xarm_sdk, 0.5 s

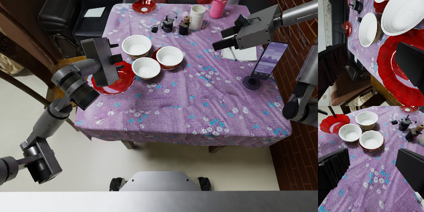R 655 -229 221, 39 64 -66, 85 -53 -2, 72. L 634 170 163, 80 -16 -57, -59 -16 -79, 72. Base. Head 0 62. Camera 175 2 602, 47 0 -88, 0 -100 -1
right.set_servo_cartesian([655.2, -229.2, 221.5, -178.0, -48.6, 56.2])
right.set_gripper_position(849)
left.set_servo_cartesian([633.9, 169.9, 163.1, -126.0, -13.3, -92.1])
left.set_gripper_position(849)
base.move(0.0, 0.0, 0.0)
head.move(0.3, 61.9)

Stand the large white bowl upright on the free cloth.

right.set_servo_cartesian([655.5, -229.5, 221.6, -178.0, -48.6, 56.2])
right.set_gripper_position(846)
left.set_servo_cartesian([633.9, 169.9, 163.2, -126.1, -13.4, -92.0])
base.move(24.8, -3.5, 0.2)
